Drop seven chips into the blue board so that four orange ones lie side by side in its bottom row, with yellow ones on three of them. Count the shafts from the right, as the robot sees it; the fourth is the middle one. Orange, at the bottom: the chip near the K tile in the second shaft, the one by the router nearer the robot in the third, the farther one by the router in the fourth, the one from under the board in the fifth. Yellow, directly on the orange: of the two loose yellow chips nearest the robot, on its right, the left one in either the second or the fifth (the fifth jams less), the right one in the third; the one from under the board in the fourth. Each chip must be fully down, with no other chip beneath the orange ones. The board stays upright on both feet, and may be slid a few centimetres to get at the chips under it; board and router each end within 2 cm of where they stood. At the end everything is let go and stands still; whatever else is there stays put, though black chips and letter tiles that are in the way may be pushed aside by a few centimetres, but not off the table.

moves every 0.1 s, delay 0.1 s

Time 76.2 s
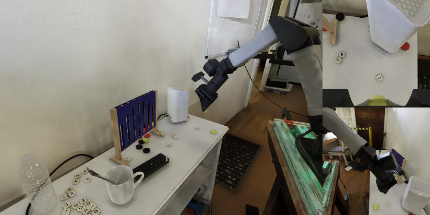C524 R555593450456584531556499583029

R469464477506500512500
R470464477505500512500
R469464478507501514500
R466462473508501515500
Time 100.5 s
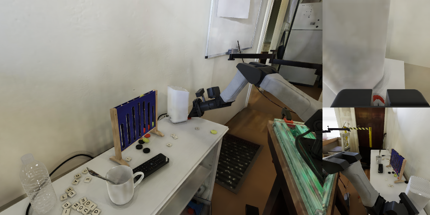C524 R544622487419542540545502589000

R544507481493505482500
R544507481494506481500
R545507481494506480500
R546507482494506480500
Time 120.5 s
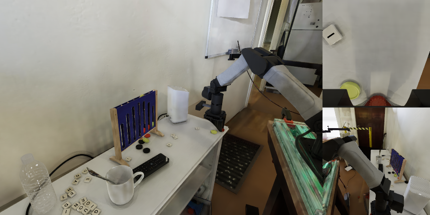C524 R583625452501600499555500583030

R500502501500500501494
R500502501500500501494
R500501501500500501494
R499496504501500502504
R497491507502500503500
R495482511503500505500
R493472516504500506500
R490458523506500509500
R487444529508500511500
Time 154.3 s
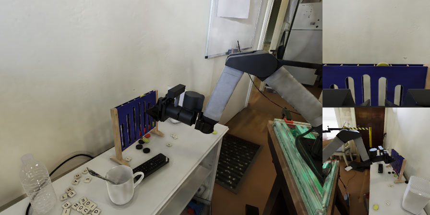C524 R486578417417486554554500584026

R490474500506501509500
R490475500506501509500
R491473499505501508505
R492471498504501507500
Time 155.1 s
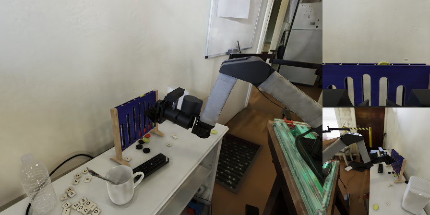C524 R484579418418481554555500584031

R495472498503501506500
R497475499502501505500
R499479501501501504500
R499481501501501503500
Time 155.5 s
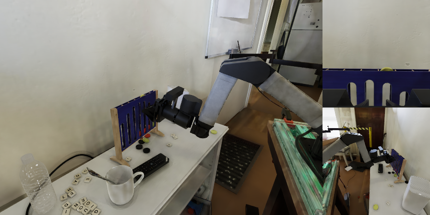C524 R483577417418478554555500584031

R499483501501500503500
R500490500
R500497500
hold
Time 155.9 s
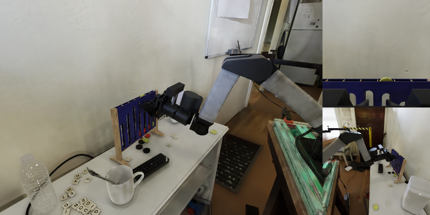C524 R482572418420475554556500583031

R500502500
R500502500
hold
hold
hold
hold
R500502501
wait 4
R499503501
R499504503
R496505504
R494507504
R495510503
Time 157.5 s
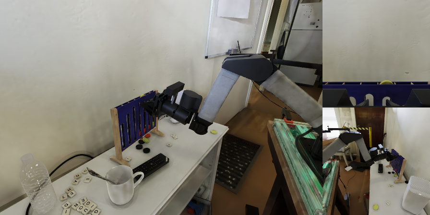C524 R481570418420473554555501583031

R495516504499499497500
R494520505499499496500
R494520505499499496500
R495523505498500495500
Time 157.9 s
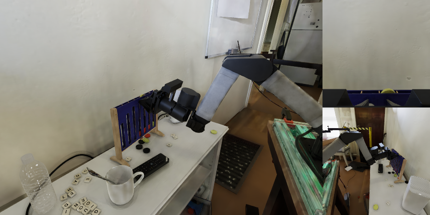C524 R479567419421471553555501583031

R497524505498500495500
R497525505498499495500
R499525504499499496500
R500526504498499496500
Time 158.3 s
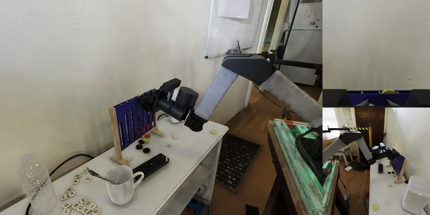C524 R478566420420471553555501583031

R501526503498500495500
R501526503498500495500
R501526503498500495500
R501526503498500495500
R501523503498500496500
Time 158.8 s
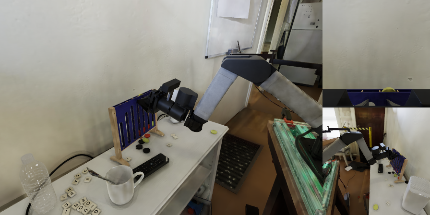C524 R478567420420471553555501583031

R501515502
R501506502
hold
hold
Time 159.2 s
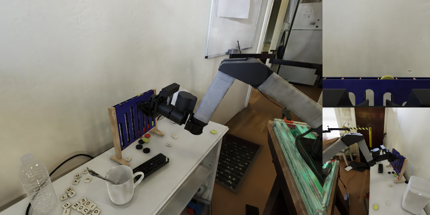C524 R478573420419475553555501584031

hold
R501499500
R502498499
R503498498
R505498497
R506498496
R507498496
R508498495
R508497495
R509495494
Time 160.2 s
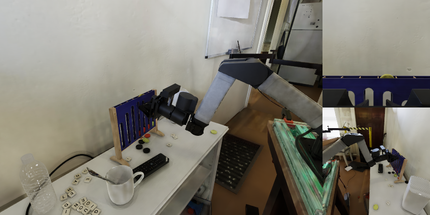C524 R479574420419476553555501584031

R509492494
R509490493
R510486492
R507482493502500503500
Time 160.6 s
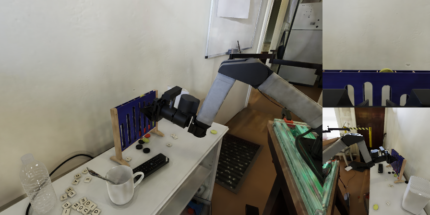C524 R481577419418478554555500584031

R505478494502500503500
R503476495502500504500
R502476495502500504500
R502475495502500504500
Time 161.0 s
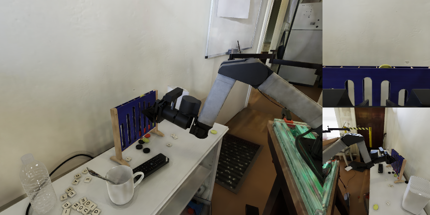C524 R482578419418479554555500584031

R502475495502500504500
R501478496502500504500
R500486498
R501497499
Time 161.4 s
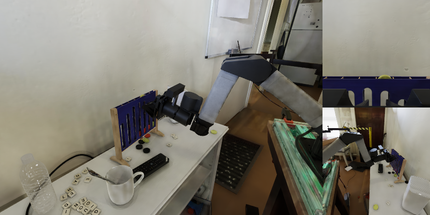C524 R483572418419475553555501584031

R501504499
R500503499
hold
hold
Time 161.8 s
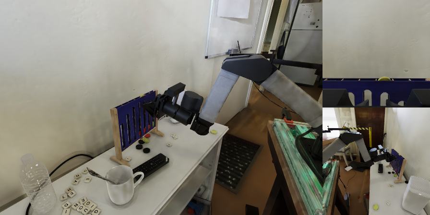C524 R483572418419475553555500584031

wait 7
R501494500498500498489
R502486501497500496489
R503469504496500494487
R503451507495500495491
R500450512495501496490
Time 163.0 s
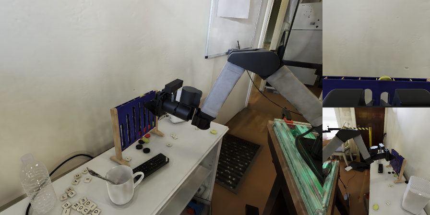C524 R483572418417484554555498584011

R497458513495500497500
R494478515495500498500
R494488516496501500500
R493490515497500501500
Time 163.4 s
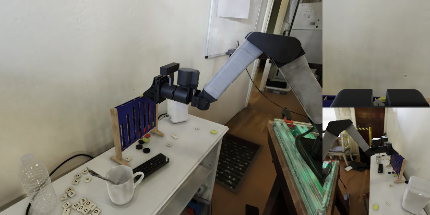C524 R482560420417494555555498583000

R493489512
R494491512
R494495511498500502500
R494499511
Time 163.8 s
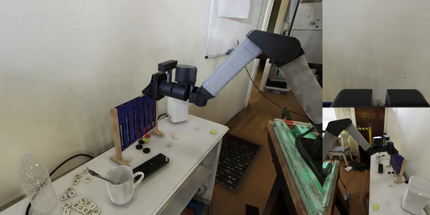C524 R480558422417495555556498583000

R495500510
R496503510
R497506509
R498507509
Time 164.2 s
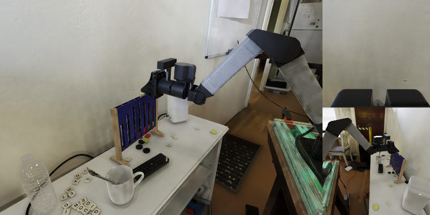C524 R480557422417494555556499583000

R498507509
R498507509
R498508507
R499510503
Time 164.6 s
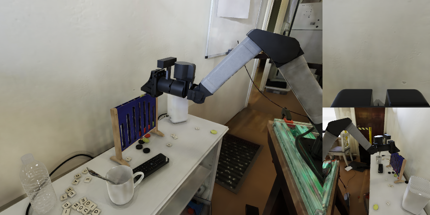C524 R479556424417494556556500583000

R499509499
R499505499
hold
hold
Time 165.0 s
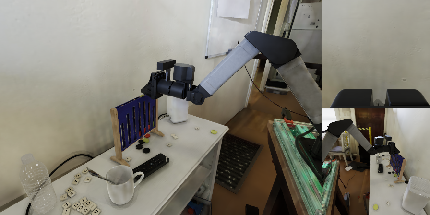C524 R479558424417495555556501583000

hold
R500502500500500499500
R500504500
R500506500
R500506500500500499500
R500506500
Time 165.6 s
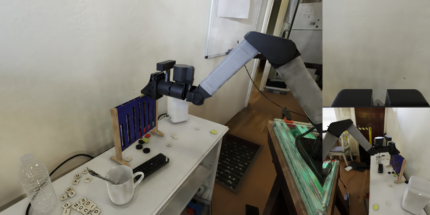C524 R479560424417496555555501583000

R500504500500500499500
R500503500
R500503500
R500504500
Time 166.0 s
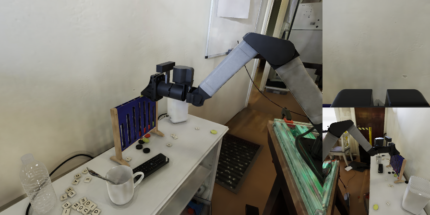C524 R479561424417497555555500583000

R500505500499500499500
R500505500
R500506500
R500506500
R500506500
R500506500
R500506500
R500506500
R501506500
R501506500
R501506500
R501505500
R501505500
R501505500
R501505500
R501505500
R501505500
R501505500
R501505500
R501505500
R501506500
R501507500
R501508499
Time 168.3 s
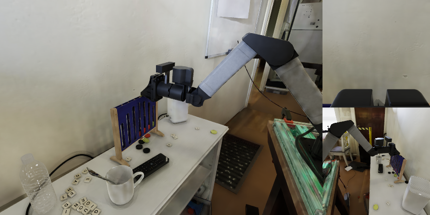C524 R479561424417497555555501583000

R501509500499500498500
R501510499499500497500
R501511499499500497500
R501511499499500497500
R501512499499500497500
R501512499499500497500
R501511499499500497500
R501511500499500497500
R501511499499500497500
R501511499499500497500
R501511499499500497500
R501511499499500497500
R501511499499500497500
R501513499499500497500
R501515499499500496500
R501517499498500496500
R501519499498500496500
R501520499498500496500
R502522499498500495500
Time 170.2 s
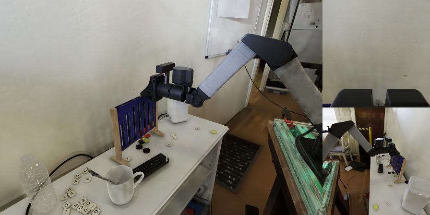C524 R478562425417496555555501583000

R502524499497500495500
R502526499497500494500
R502526499497500494500
R503526498497500494500
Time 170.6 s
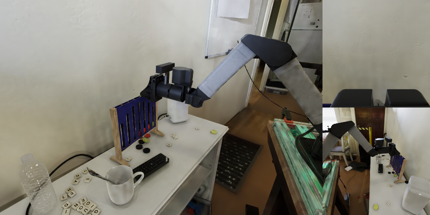C524 R478562425417496555555501583000

R503525498497500494500
R503525498497500494500
R503525498498500494500
R503525498498500494500
R503525498497500494500
R503525498497500494500
R503525498498500494500
R503525498498500494500
R503520498498500495500
R503515498498500496500
R503509498499500497500
R503503498
R503497498500500498500
R503491498501500499500
R503485498501500500500
R504480498502500501500
R504475498502500502500
R504471498503500503500
R504471498503500503500
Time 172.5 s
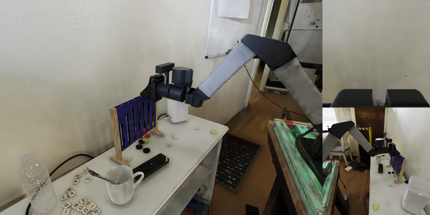C524 R478562425417497555555501583000

R504471498503500503500
R504471498503500503500
R504471498503500503500
R504471498503500503500
R504471498503500503500
R503472499503500504500
R501472500503500505500
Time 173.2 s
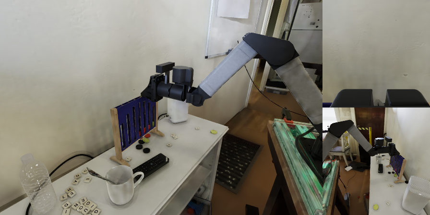C524 R479562424416498555555501584000

R500475500503500505500
R500480500502500504500
R499489500
R499495500
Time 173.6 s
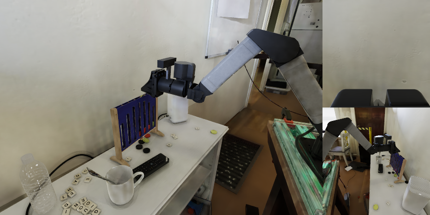C524 R479556424417495555555500584000

hold
hold
hold
hold
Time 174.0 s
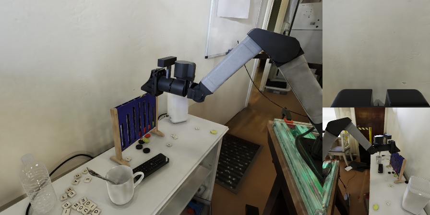C524 R479555424417494555555500584000

R507502496500500500514
R515504492499500499505
R528511487498500497505
R534513483498500497500
R530511485498500497507
